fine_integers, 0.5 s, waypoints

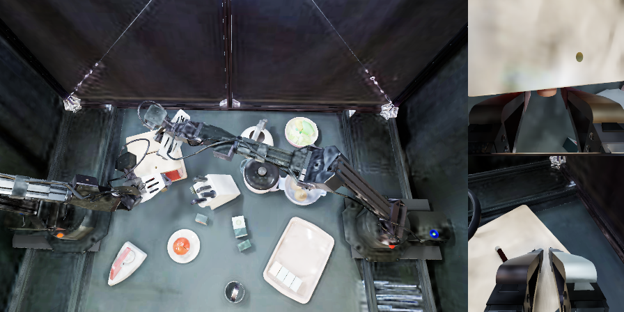R 247 225 125, 26 74 -62, 94 -33 1, 6. L 110 204 56, 46 -31 -83, 28 -84 47, 36. Camera -140 -26 922, 38 1 -93, 3 -100 0
24670,22484,12504,-19950,-14212,-9758,560,10976,20367,5619,26056,5397,5604,3611

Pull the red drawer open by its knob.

24583,22120,10737,-20205,-14431,-9501,496,11066,20503,5531,26072,5472,5623,816
